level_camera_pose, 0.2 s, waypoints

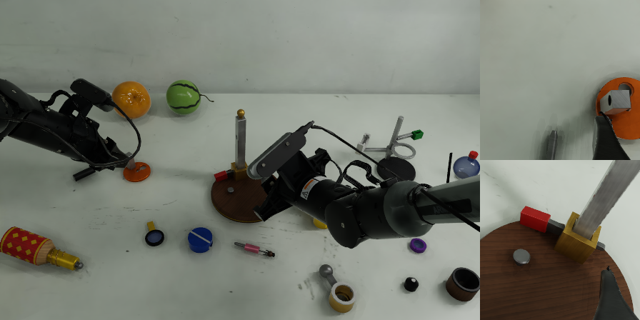R 56 474 492, -41 44 80, 73 -36 58, 25. L -213 474 530, 42 78 46, 76 -2 -66, 32. Camera 527, 1 67 74, 100 -1 0
R514618373459544580573464558025 L447619383542578546576498434032

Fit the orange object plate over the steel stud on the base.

R514618373459544580573463558025 L448621386542577547576498435032
